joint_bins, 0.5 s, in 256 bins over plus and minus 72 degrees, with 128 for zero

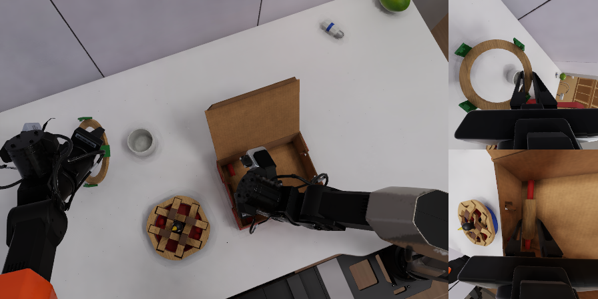R joints 52 110 -60 9 -8 54, 266 -29 26, 40 31 -86, -1 -94 -35, 28. L joints -9 110 -78 7 -20 -49, 468 203 126, 63 -44 -64, 26 -66 71, 15. Camera 171 51 843, 24 -9 -97, -36 -93 0

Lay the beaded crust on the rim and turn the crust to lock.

130 117 114 154 127 130 72 127 117 135 123 94 68 0
